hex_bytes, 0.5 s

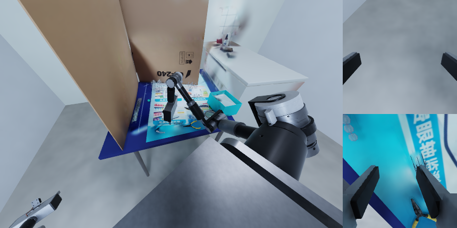R -3 581 498, -1 100 0, 28 0 96, 36. L -696 787 88, -50 67 55, 76 2 65, 82. Base. Head -40 45. Camera 657, 0 72 70, 100 0 0

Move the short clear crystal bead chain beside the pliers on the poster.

9C85B49388177FB70A95780080080080080080000B800800800800800
